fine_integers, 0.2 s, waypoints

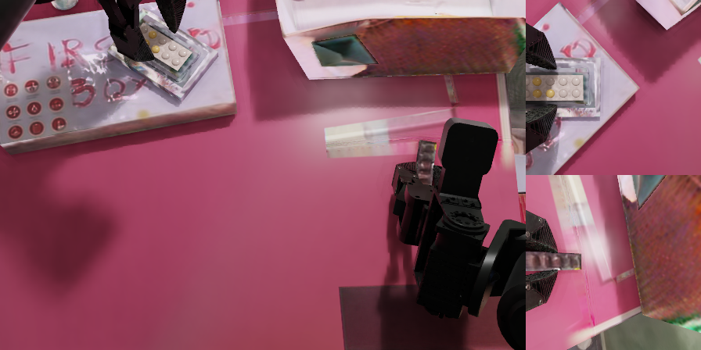R 450 -203 12, 64 -9 -76, -15 -99 -1, 22. L 595 139 73, -11 -11 -99, -85 53 4, 44. Camera 156 -7 856, 32 1 -95, 3 -100 0
45010,-20286,1240,28957,-2252,10700,2163,59462,13918,7298,14581,-26059,636,4419

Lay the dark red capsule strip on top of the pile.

44974,-20282,1623,28954,-2262,10722,1458,59382,13846,7695,14538,-26050,608,4428
